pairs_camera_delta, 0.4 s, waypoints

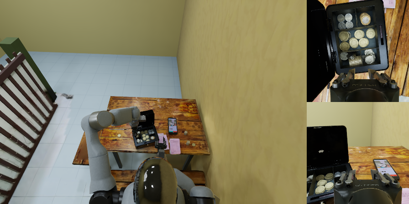R 61 290 1256, 3 -52 86, 100 5 -1, 39. L -151 278 1283, -3 66 75, 14 74 -65, 35. Camera 1252, 3 -66 -75

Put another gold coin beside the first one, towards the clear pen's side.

R: rotation rx=+0.0 ry=+0.0 rz=-0.1 grip=+1 | L: position x=+87 y=-6 z=+25 rotation rx=+0.6 ry=-1.9 rz=-2.6 grip=-1
